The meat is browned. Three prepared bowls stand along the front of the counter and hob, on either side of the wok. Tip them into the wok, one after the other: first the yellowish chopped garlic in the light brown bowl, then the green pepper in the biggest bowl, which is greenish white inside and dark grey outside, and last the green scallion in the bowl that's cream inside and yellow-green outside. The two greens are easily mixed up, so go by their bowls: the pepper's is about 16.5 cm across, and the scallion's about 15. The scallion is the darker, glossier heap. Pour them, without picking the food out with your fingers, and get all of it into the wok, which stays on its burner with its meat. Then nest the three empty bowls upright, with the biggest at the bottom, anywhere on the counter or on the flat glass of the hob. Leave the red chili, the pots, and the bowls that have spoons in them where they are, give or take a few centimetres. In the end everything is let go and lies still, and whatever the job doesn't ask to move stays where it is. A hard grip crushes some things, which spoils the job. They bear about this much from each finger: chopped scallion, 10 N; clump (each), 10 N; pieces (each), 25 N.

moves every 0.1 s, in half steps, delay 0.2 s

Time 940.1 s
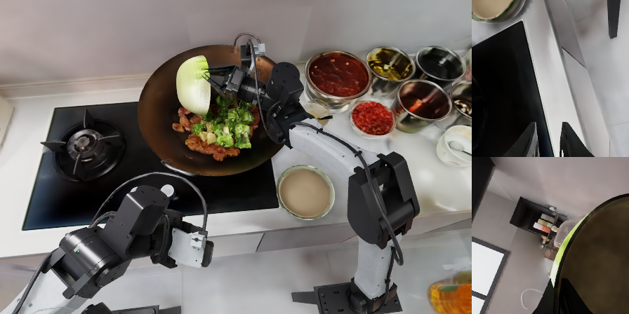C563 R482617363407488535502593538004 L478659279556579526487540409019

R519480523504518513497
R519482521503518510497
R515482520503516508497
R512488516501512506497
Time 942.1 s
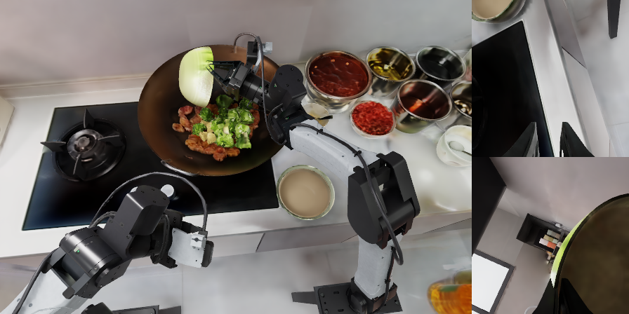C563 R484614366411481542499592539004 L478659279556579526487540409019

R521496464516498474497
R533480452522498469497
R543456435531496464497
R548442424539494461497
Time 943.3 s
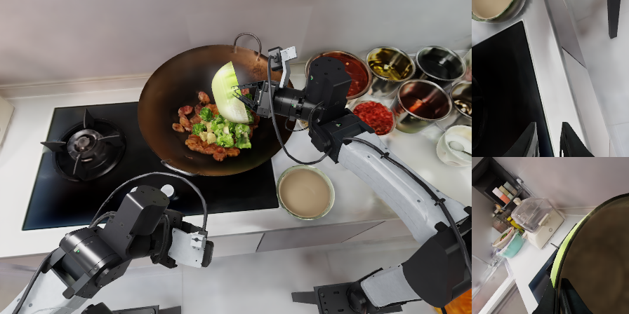C563 R503614342410519538541560568004 L478659279556579526487540409019

R543516431523488461497
R545522431521488460497
R550526430522488458497
R544522441517492466497
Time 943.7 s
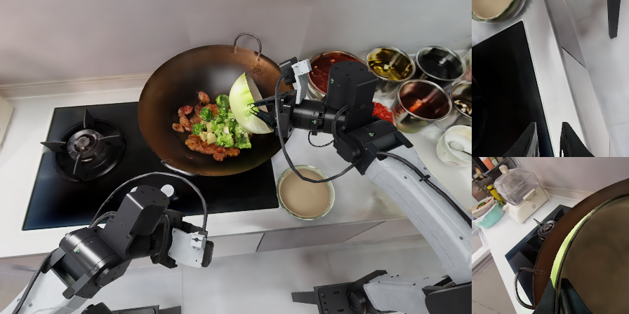C563 R509614333412529537547544577004 L478659279556579526487540409019

R551518434521490464497
R556522429523488461497
R546522440516490468497
R551530436517488464497
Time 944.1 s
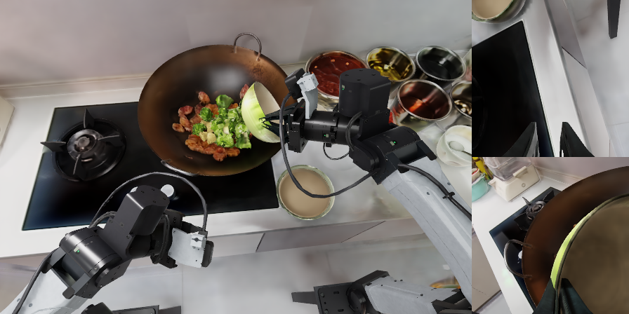C563 R516616326417540538551527582004 L478659279556579526487540409019

R553536432517486460497
R544536441513488465497
R549542438513486463497
R553548436515484460497
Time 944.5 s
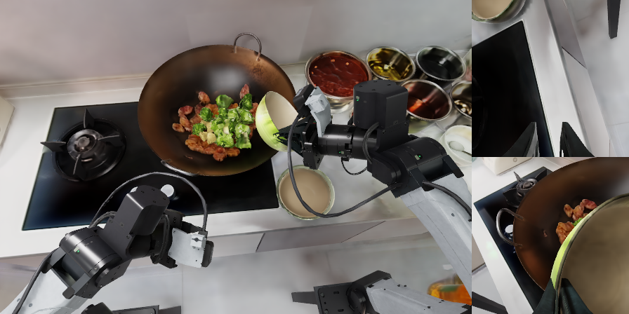C563 R524619318424551540551509586004 L478659279556579526487540409019

R548544446513486465497
R550552444511486463497
R550558442511484461497
R543554447509484465497
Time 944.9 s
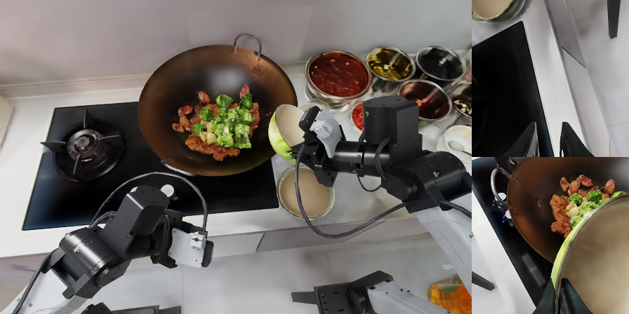C563 R530624312430558541548496588004 L478659279556579526487540409019

R545564449509484463497
R546568454509482463497
R544568457509482465497
R544574459507482465497
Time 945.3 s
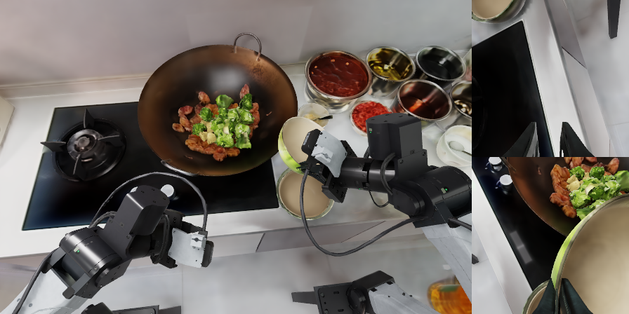C563 R537634306439568541540481590004 L478659279556579526487540409019

R539576461507482465497
R539580463507482465497
R536580469506482467497
R532574474506482471497
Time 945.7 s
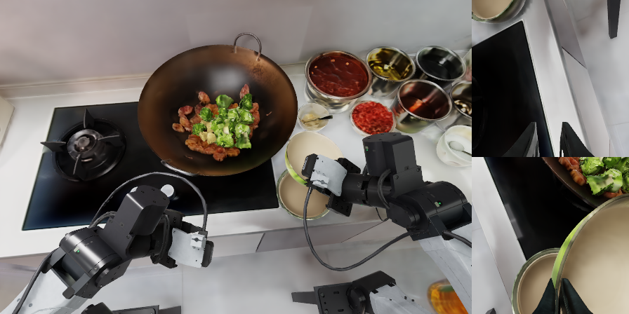C563 R542645302447575540531473591004 L478659279556579526487540409019

R525564481505484474497
R520550486507486479497
R513528492506490487497
R509522491505492491497
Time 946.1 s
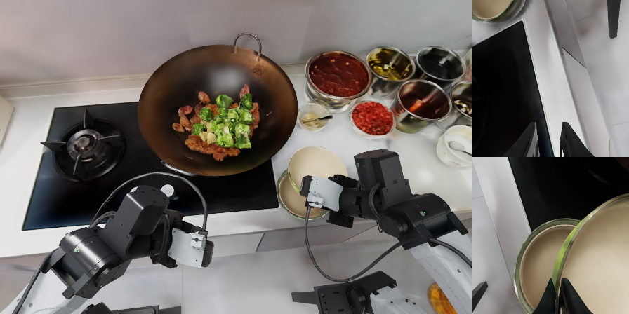C563 R547657299456581538521468592004 L478659279556579526487540409019

R505522491503494494497
R504526488503494494497
R504524488501494494497
R503520490501494496497
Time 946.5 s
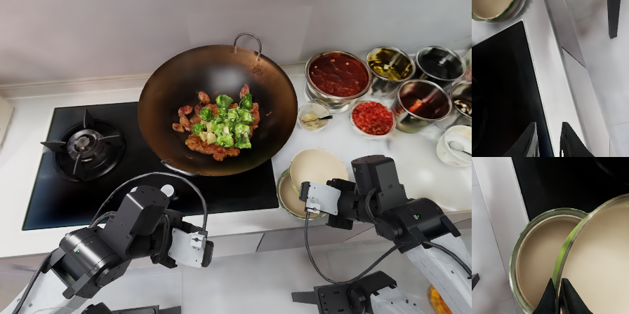C563 R548661299458582540519465592004 L478659279556579526487540409019

R501516490501494496497
R502518488499494496497
R502518488499494496497
R502512488498494498497
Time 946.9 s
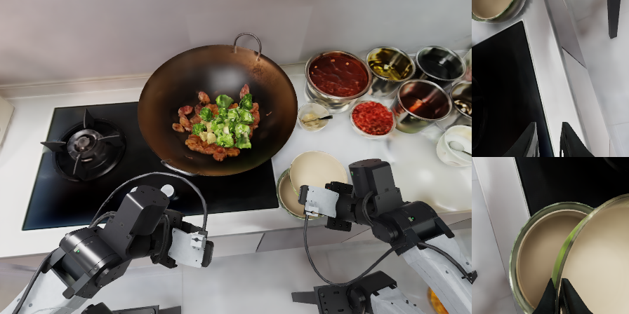C563 R548663299459582540518464592004 L478659279556579526487540409019

R500508488
R500502488
R500502488
R500502486
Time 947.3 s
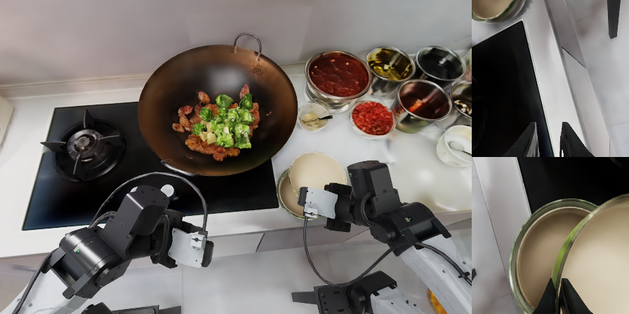C563 R548664299460582540517464592004 L478659279556579526487540409019

R500504486
R500504486
R500506488
R500506488
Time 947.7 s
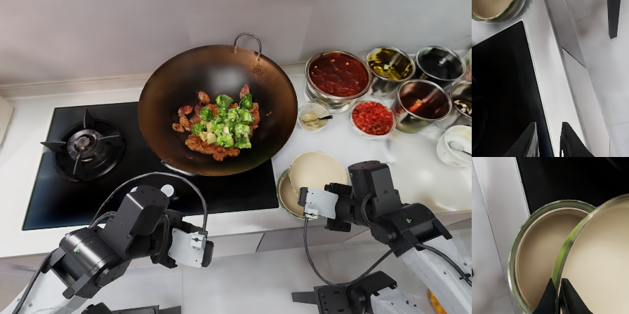C563 R548664299459582541516462591004 L478659279556579526487540409019

R499506490
R499504492
R497502496
hold
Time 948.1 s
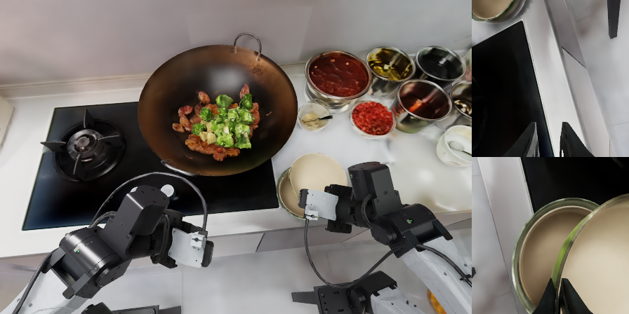C563 R549665298460583539515464592004 L478659279556579526487540409019

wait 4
R498504502
R496510503
R495514505
R495514507
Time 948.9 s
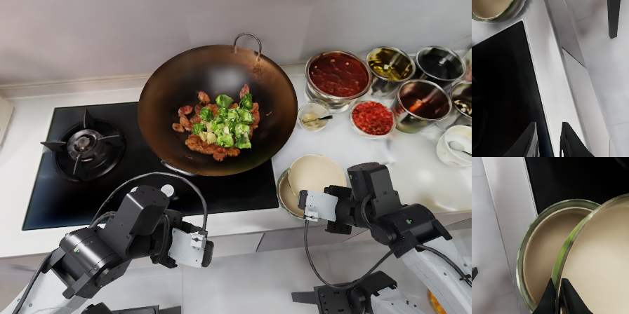C563 R548666297459583537514465593004 L478659279556579526487540409019

R492512513
R492512515
R492512517
R494514517
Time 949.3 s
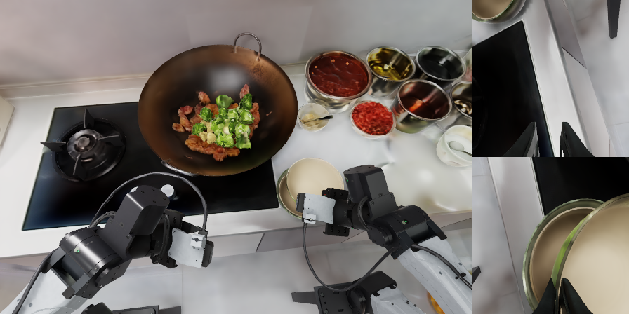C563 R547668297459583536513466593004 L478659279556579526487540409019

R496512518
R498512518
R498512518504504499497
R498512518504504499497
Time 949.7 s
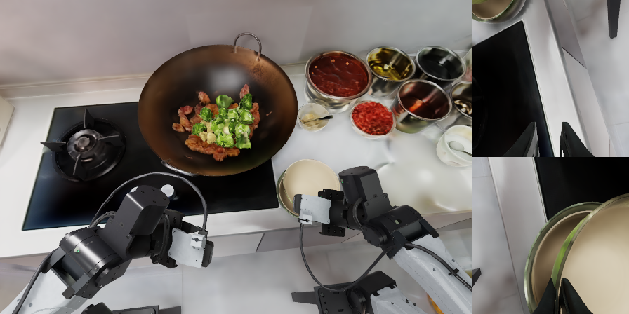C563 R546670297458583536513467593004 L478659279556579526487540409019

R498514516504504499497
R500516516506504499497
R500514516506504499497
R500514516506504499497
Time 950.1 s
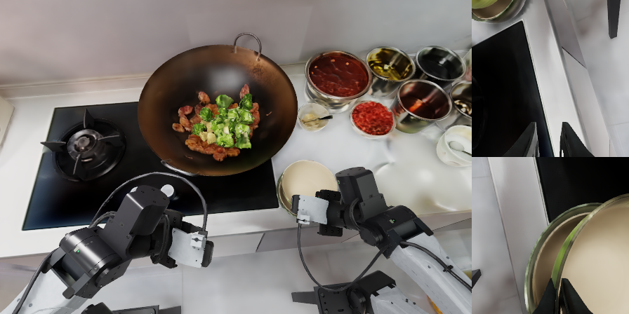C563 R545673297458583535513467593004 L478659279556579526487540409019

R500514518506504499497
R502514518504504499497
R502514516504504499497
R502514516506504499497
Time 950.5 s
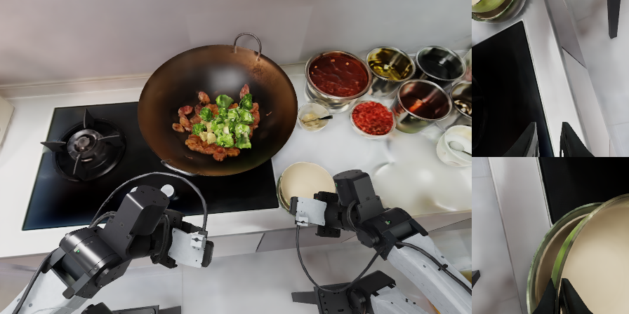C563 R545676297457583535512467593004 L478659279556579526487540409019

R502512514506504499497
R502514514506504499497
R502514514506504499497
R502514514504504499497
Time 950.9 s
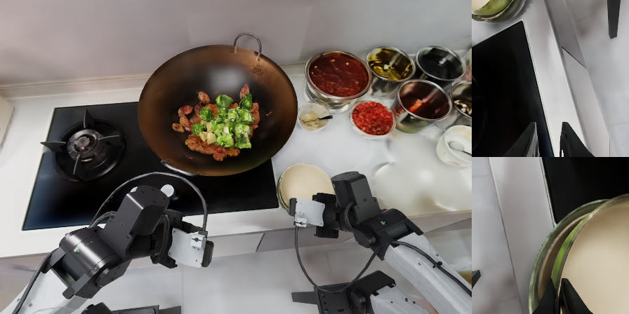C563 R545678297457583535512467593004 L478659279556579526487540409019

R504514515504504499497
R504514515504504499497
R504514513506504499497
R504514513506504499497
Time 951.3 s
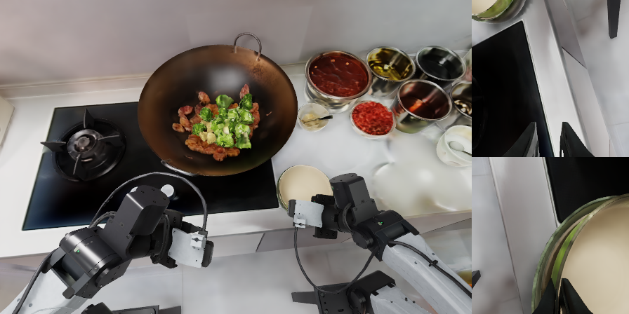C563 R545681297458583535512467593004 L478659279556579526487540409019

R505516509
R503514508
R505516507
R506520503
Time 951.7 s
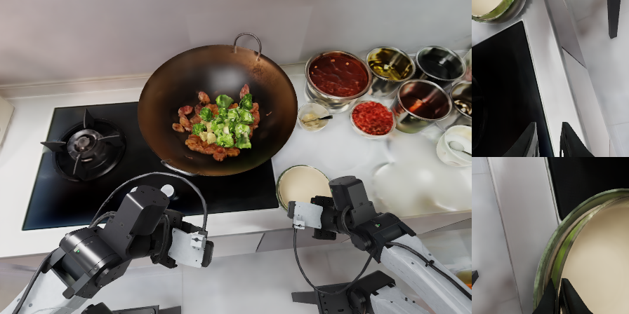C563 R545683298458583537513465593004 L478659279556579526487540409019

R508522501
R511528495
R513532492495502495497
R500500500500500500497
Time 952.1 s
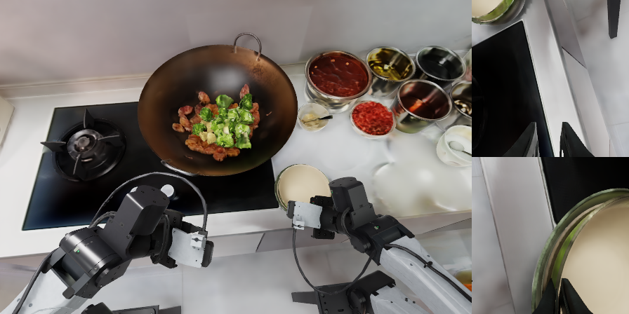C563 R544683299456580540514462591004 L478659279556579526487540409019

R500500500500500500497
hold
hold
R502502498498500500516
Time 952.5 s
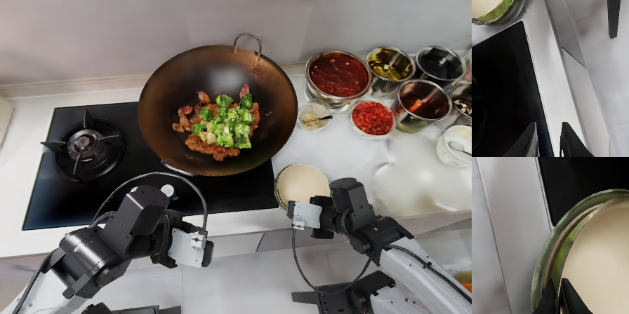C563 R544683299455580541514461591006 L478659279556579526487540409019

R502502500498500500516
R502502498498500500512
R505510491492502497500
R505510491492502497500
R505510491492502497500
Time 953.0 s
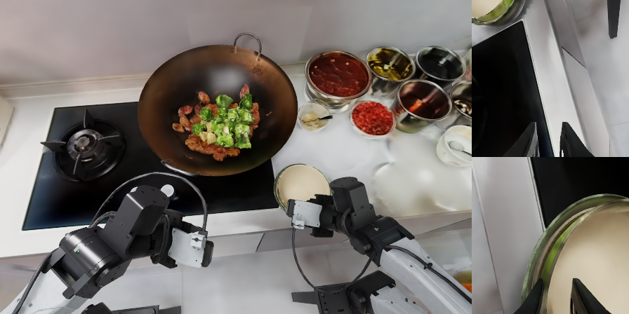C563 R544682300455578542514459590019 L478659279556579526487540409019

R505510491494502497500
R505510491494500497500
R504488488494500497500
R504468486494500497500
R502434488
R501410490
R519392492
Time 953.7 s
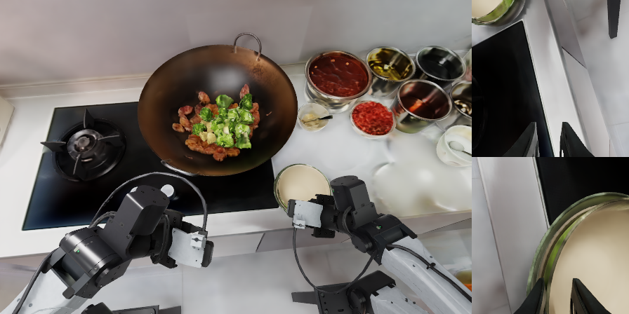C563 R544676299456581539513462592019 L478659279556579526487540409019

R540392489
R561426480
R564462474
R555490469494492497500
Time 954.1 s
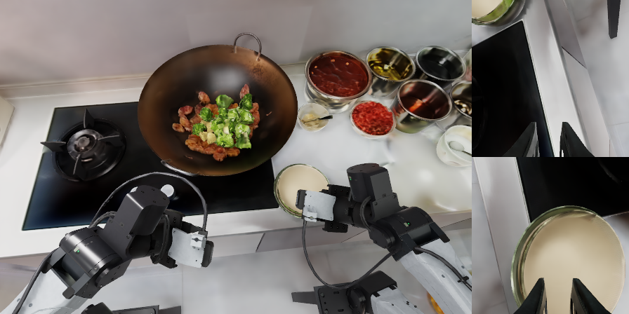C563 R551660299456579543517460590019 L478659279556579526487540409019

R538494473496488499500
R518488484502488500500
R511488489506488501500
R511490491506490501500
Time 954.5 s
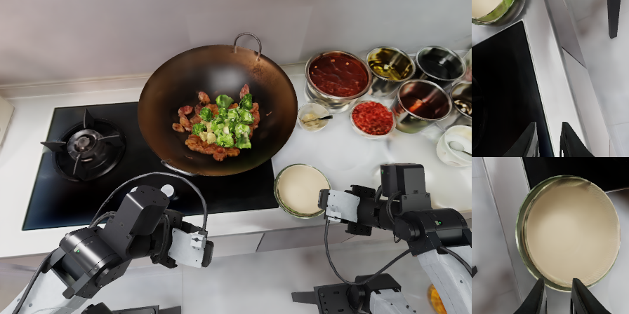C563 R558659296457581540517464592019 L478659279556579526487540409019

R515488494506494501500
R516486498508496501500
R514486498508494501500
R514488498508494501500
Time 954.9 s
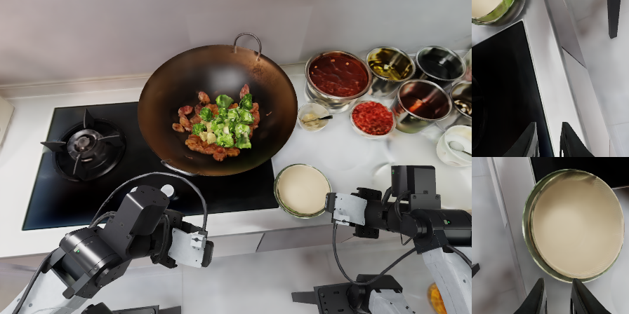C563 R561659294456581538515465592019 L478659279556579526487540409019

R512488498508494501500
R508490501508494501500
R502490502506496501500
R497490504506496501500
